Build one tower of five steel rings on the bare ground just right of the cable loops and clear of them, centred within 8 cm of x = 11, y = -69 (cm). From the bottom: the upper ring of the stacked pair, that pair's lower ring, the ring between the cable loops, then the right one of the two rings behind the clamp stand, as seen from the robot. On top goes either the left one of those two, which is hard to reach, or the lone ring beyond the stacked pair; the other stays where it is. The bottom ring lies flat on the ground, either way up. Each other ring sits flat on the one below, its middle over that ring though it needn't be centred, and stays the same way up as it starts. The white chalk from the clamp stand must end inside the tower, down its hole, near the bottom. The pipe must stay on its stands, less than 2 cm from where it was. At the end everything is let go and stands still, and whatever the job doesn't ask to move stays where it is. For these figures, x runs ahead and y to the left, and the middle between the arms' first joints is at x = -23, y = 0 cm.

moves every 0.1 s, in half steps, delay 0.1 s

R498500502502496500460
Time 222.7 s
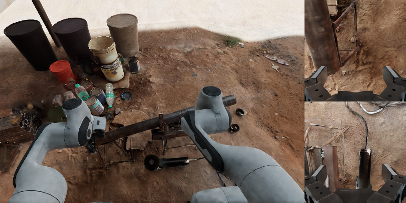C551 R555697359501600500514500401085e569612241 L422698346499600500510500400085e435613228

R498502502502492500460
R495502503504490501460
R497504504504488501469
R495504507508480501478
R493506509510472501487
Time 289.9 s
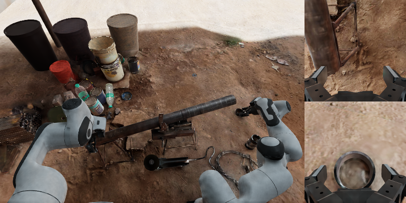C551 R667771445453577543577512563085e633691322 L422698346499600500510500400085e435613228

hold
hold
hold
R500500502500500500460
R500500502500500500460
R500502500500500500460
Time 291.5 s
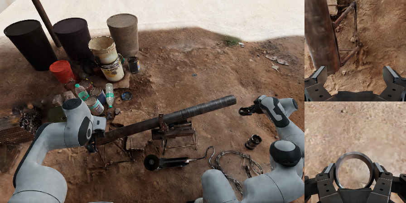C551 R667757436454578542576511563058e639677309 L422698346499600500510500400085e435613228

R486444401499502494490
R486442403
R489452413498500498490e499446409
R493462426500500498490
R491472438
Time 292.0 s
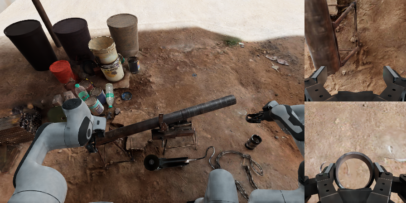C551 R666743412457580542577508563058e642659283 L422698346499600500510500400085e435613228

R490482460
R493480454498500498490
R494482445
R493478426498502498490
R494482447
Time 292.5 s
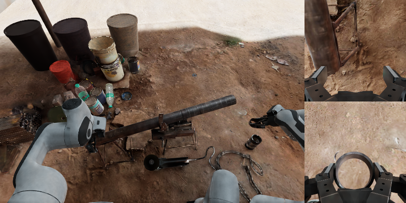C551 R665738399458581541577507563058e640653271 L422698346499600500510500400085e435613228

R491494452500500498490e489490452
R491500454e488494456
R492500442
R496496447500502498490
R494498471
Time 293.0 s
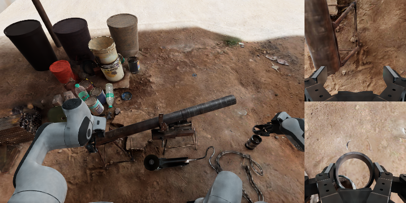C551 R664736385460581542577506563058e636649259 L422698346499600500510500400085e435613228

R492500483
R495504481
R498504473
R497500477
R496500483
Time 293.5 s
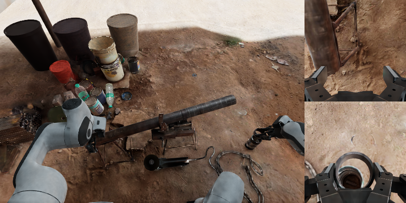C551 R664736379460582542577505563058e634647254 L422698346499600500510500400085e435613228

R494502485
R495502481
R497502481498500498490
R498500490
R496502497e501502496
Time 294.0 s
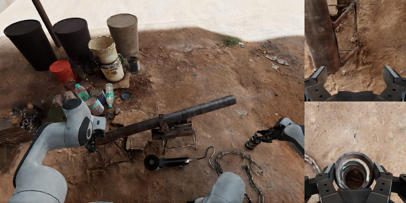C551 R663736376461582541577505563058e633647251 L422698346499600500510500400085e435613228

Re503506496
R498504498
hold
hold
hold
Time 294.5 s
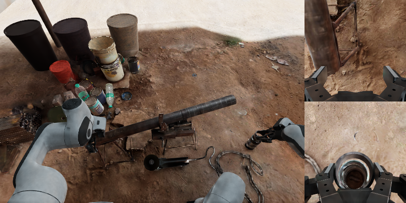C551 R663736376461583541577505563058e633647251 L422698346499600500510500400085e435613228

hold
R498508498
R498516500
R500520500502500498490
R501514504
R500512502
R500514500
R500518502
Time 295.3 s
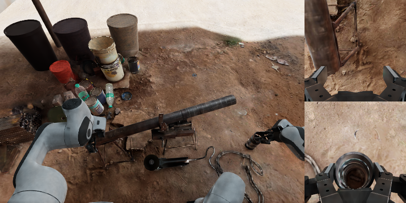C551 R663739375462583541577504563058e633648251 L422698346499600500510500400085e435613228

R499512504
R502506502500500498517
R502502502500500498517
R500502500500500500517
R500502500500500500511
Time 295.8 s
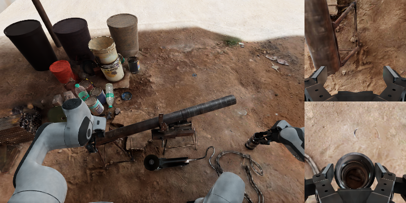C551 R663741376462583541577504563068e634649251 L422698346499600500510500400085e435613228

hold
hold
hold
R500484500500500500510
R500464502500500500510
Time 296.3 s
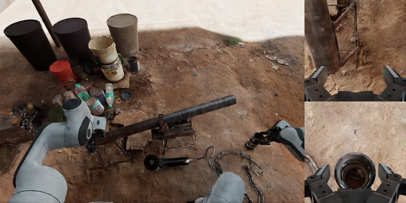C551 R663741376462583542577504563076e633648251 L422698346499600500510500400085e435613228

R500434500500500500507
R499418496
R499426496
R499442496
R498474500
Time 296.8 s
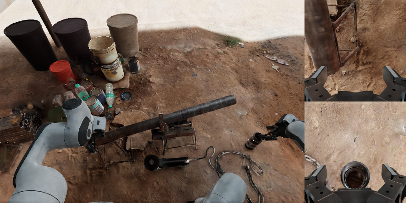C551 R663725376463583542577503563085e629643249 L422698346499600500510500400085e435613228

R498492500e503506496
Re505508497
hold
hold
hold
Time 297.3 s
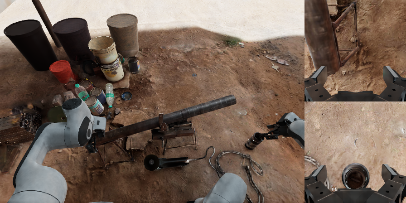C551 R663723376462583542577503563085e629643248 L422698346499600500510500400085e435613228

hold
hold
hold
hold
hold
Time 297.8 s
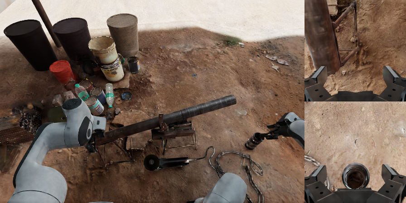C551 R663723376462583542577503563085e629643248 L422698346499600500510500400085e435613228

hold
hold
hold
hold
hold
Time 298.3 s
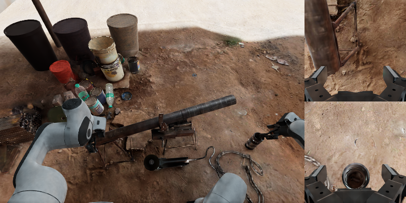C551 R663723376462583542577503563085e629643248 L422698346499600500510500400085e435613228

hold
hold
hold
hold
hold
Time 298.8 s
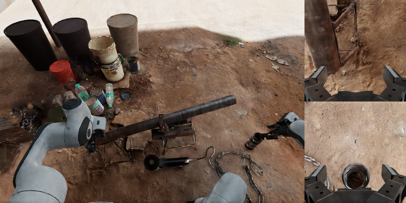C551 R663723376462583542577503563085e629643248 L422698346499600500510500400085e435613228

done
